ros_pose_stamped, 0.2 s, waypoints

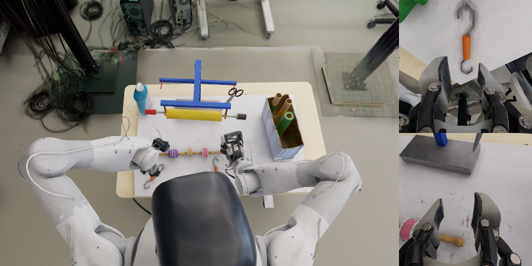R 464 -138 97, 89 28 -35, 27 -96 -8, 38. L 325 185 63, 0 -1 -100, -57 -82 1, 34. Camera 8 -3 1213, 40 -1 -92, -2 -100 1
right_pose: {position: {x: 0.4642, y: -0.1377, z: 0.0973}, orientation: {x: -0.816, y: -0.089, z: -0.560, w: 0.112}}
right_gripper: {position: 0.0383}
left_pose: {position: {x: 0.3247, y: 0.1849, z: 0.0629}, orientation: {x: 0.954, y: -0.301, z: 0.002, w: 0.003}}
left_gripper: {position: 0.0343}

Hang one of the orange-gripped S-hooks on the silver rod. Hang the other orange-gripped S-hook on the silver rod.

right_pose: {position: {x: 0.4290, y: -0.1271, z: 0.0934}, orientation: {x: -0.877, y: -0.079, z: -0.456, w: 0.125}}
right_gripper: {position: 0.0338}
left_pose: {position: {x: 0.3247, y: 0.1849, z: 0.0629}, orientation: {x: 0.954, y: -0.301, z: 0.002, w: 0.004}}
left_gripper: {position: 0.0342}
